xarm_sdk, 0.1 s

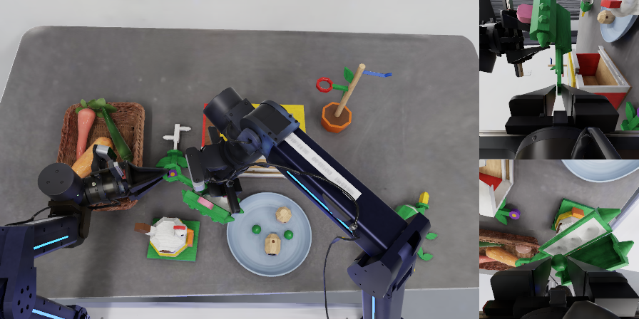R 265 51 200, -13 48 -87, -96 -28 0, 21. L 302 140 173, 28 -96 -1, 0 1 -100, 6. Camera 11 10 865, 43 -3 -90, 0 -100 4
right.set_servo_cartesian([264.9, 51.4, 199.8, -179.7, 29.6, -73.8])
right.set_gripper_position(208)
left.set_servo_cartesian([301.6, 140.4, 172.5, -90.3, 0.3, -163.6])
left.set_gripper_position(58)

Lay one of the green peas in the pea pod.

right.set_servo_cartesian([265.0, 50.8, 199.8, -180.2, 29.8, -74.0])
right.set_gripper_position(355)
left.set_servo_cartesian([301.7, 140.2, 172.6, -90.3, 0.3, -163.7])
left.set_gripper_position(0)
